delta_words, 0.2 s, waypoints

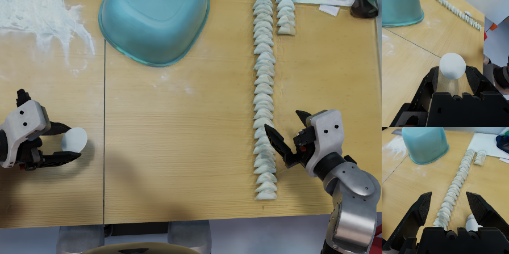R 259 595 91, -36 61 71, 92 8 39, 65. L -112 632 54, 79 60 11, 38 -34 -86, 48. Camera 703, 15 98 13, 99 -15 0

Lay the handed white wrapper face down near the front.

R right 23 down 10 near 9 tipnear 4 cw 4 tipright 2 open 1 L left 12 down 8 near 6 tipaway 3 tipleft 4 close 2
